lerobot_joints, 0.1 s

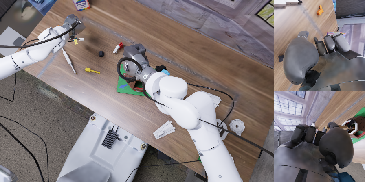R joints 14 -54 -59 -114 -70 48 10, 578 -10 326, 77 1 -64, -2 -100 -4, 12, tips -32 -156 234, -32 -175 235, -13 -152 139, 9 -147 136, 26 -157 126. L joints 22 60 49 -99 62 13 -49, 614 410 102, -2 52 -85, 99 11 4, 28, tips -36 140 238, -35 176 237, -12 143 142, 9 141 144, 23 151 131. Camera 318 -134 956, 20 11 -97, 48 -88 0
{"right_j1.pos": 13.5, "right_j2.pos": -53.7, "right_j3.pos": -58.8, "right_j4.pos": -113.9, "right_j5.pos": -69.9, "right_j6.pos": 48.4, "right_j7.pos": 10.3, "right_grip.pos": 12, "right_thumb_x.pos": -32.0, "right_thumb_y.pos": -155.8, "right_thumb_z.pos": 233.5, "right_index_x.pos": -31.6, "right_index_y.pos": -174.6, "right_index_z.pos": 235.1, "right_middle_x.pos": -13.5, "right_middle_y.pos": -151.8, "right_middle_z.pos": 139.1, "right_ring_x.pos": 8.7, "right_ring_y.pos": -147.2, "right_ring_z.pos": 136.1, "right_little_x.pos": 26.3, "right_little_y.pos": -157.0, "right_little_z.pos": 125.7, "left_j1.pos": 21.5, "left_j2.pos": 59.6, "left_j3.pos": 48.6, "left_j4.pos": -98.7, "left_j5.pos": 61.6, "left_j6.pos": 13.4, "left_j7.pos": -48.9, "left_grip.pos": 30, "left_thumb_x.pos": -35.7, "left_thumb_y.pos": 139.8, "left_thumb_z.pos": 237.8, "left_index_x.pos": -34.9, "left_index_y.pos": 175.8, "left_index_z.pos": 237.1, "left_middle_x.pos": -11.8, "left_middle_y.pos": 143.5, "left_middle_z.pos": 142.3, "left_ring_x.pos": 9.2, "left_ring_y.pos": 141.4, "left_ring_z.pos": 143.8, "left_little_x.pos": 23.3, "left_little_y.pos": 151.0, "left_little_z.pos": 131.4}

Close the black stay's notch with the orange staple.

{"right_j1.pos": 13.5, "right_j2.pos": -53.7, "right_j3.pos": -58.8, "right_j4.pos": -113.9, "right_j5.pos": -69.9, "right_j6.pos": 48.4, "right_j7.pos": 10.3, "right_grip.pos": 0, "right_thumb_x.pos": -32.1, "right_thumb_y.pos": -155.6, "right_thumb_z.pos": 233.6, "right_index_x.pos": -31.5, "right_index_y.pos": -174.2, "right_index_z.pos": 234.9, "right_middle_x.pos": -13.5, "right_middle_y.pos": -151.8, "right_middle_z.pos": 139.1, "right_ring_x.pos": 8.7, "right_ring_y.pos": -147.2, "right_ring_z.pos": 136.1, "right_little_x.pos": 26.3, "right_little_y.pos": -157.0, "right_little_z.pos": 125.7, "left_j1.pos": 20.5, "left_j2.pos": 59.3, "left_j3.pos": 50.5, "left_j4.pos": -95.1, "left_j5.pos": 64.3, "left_j6.pos": 11.5, "left_j7.pos": -47.7, "left_grip.pos": 33, "left_thumb_x.pos": -35.3, "left_thumb_y.pos": 140.7, "left_thumb_z.pos": 237.4, "left_index_x.pos": -34.9, "left_index_y.pos": 175.7, "left_index_z.pos": 237.1, "left_middle_x.pos": -11.9, "left_middle_y.pos": 143.5, "left_middle_z.pos": 142.3, "left_ring_x.pos": 9.2, "left_ring_y.pos": 141.4, "left_ring_z.pos": 143.8, "left_little_x.pos": 23.3, "left_little_y.pos": 151.0, "left_little_z.pos": 131.4}
